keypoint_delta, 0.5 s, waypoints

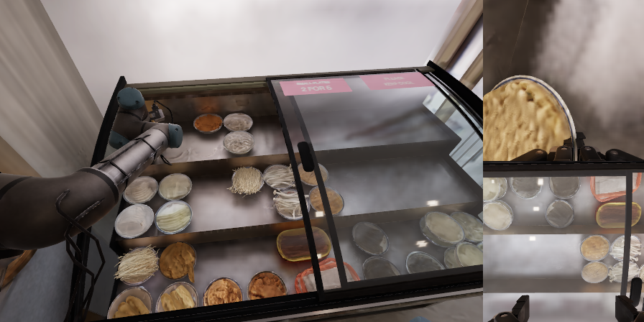R 492 307 298, -4 88 47, -99 1 -10, 87. L -414 684 768, -20 90 40, 41 45 -80, 6. Camera 923, 0 74 68, 100 0 0

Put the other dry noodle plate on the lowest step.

R500500500504500500496500500 L504474492499498505503503496
